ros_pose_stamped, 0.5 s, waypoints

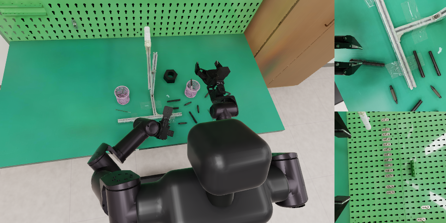R 662 -228 325, 100 8 4, 8 -99 -9, 112. L 372 31 43, 30 -11 -95, -37 -93 -1, 27. Camera 7 184 1154, 40 -17 -90, -15 -98 11
right_pose: {position: {x: 0.6618, y: -0.2283, z: 0.3247}, orientation: {x: -0.692, y: 0.005, z: -0.719, w: 0.062}}
right_gripper: {position: 0.1122}
left_pose: {position: {x: 0.3717, y: 0.0308, z: 0.0427}, orientation: {x: 0.969, y: -0.189, z: 0.159, w: 0.027}}
left_gripper: {position: 0.0269}

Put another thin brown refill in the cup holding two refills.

left_pose: {position: {x: 0.4442, y: 0.1132, z: 0.0728}, orientation: {x: 0.979, y: 0.126, z: 0.156, w: -0.039}}
left_gripper: {position: 0.0278}
